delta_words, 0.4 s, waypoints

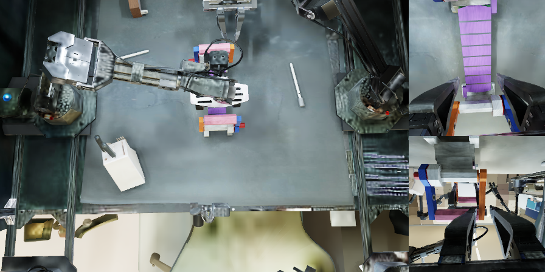R 68 915 457, 4 35 -94, 100 4 6, 21. L 27 956 278, -1 98 18, 100 0 6, 62. Camera 1039, -1 98 18, 100 1 0

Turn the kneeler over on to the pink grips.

R right 0 tipaway 0 open 1 L right 1 down 50 away 10 tipaway 0 open 1
